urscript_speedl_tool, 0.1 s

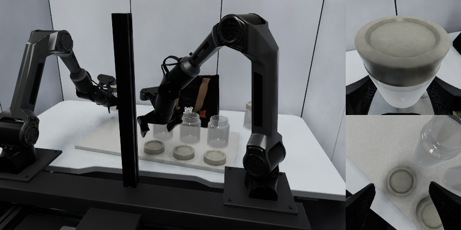R -52 393 839, -26 85 46, 87 0 49, 89. L -244 416 1163, 29 48 83, 92 8 -37, 74. Camera 487, 0 38 93, 100 -1 0

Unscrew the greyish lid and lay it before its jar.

speedl(in_tool([0.000, 0.000, 0.000, 0.00, 0.00, 0.00]), a=5) # right
rq_move(27) # right
speedl(in_tool([0.038, 0.097, -0.080, -0.28, 0.12, 0.34]), a=5) # left
rq_move(96) # left
